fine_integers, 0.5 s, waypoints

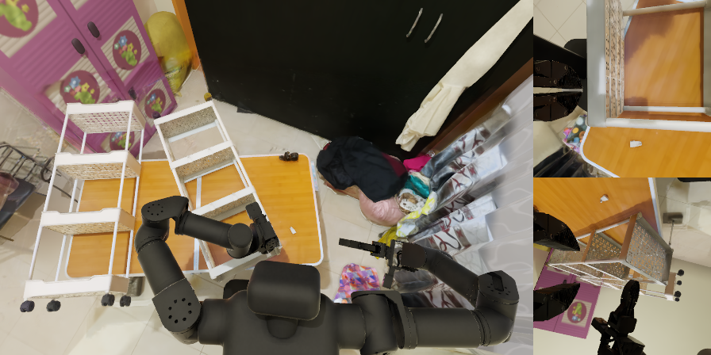R 270 -255 291, 24 94 -26, -16 30 94, 46. L 239 34 252, -9 -5 -99, 45 -90 1, 3. Camera 46 45 1427, 39 0 -92, 3 -100 1
27022,-25487,29103,224,22938,17021,4615,23855,3411,25221,30255,7101,-1600,336

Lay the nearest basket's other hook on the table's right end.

27016,-25484,29105,243,22937,17015,4646,39988,-1610,24065,28982,6837,11,55
